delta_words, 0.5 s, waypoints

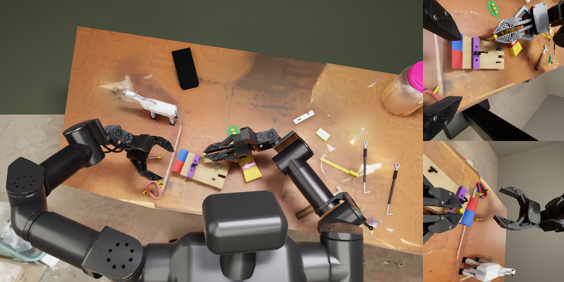R -2 1223 367, -91 39 -11, -12 0 99, 10. L -140 1205 317, 66 71 -23, -34 0 -94, 99. Camera 1315, 1 95 32, 100 -1 0

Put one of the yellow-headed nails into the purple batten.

R left 14 near 3 tipnear 1 ccw 1 tipleft 3 close 10 L left 1 down 1 away 1 tipaway 0 open 1
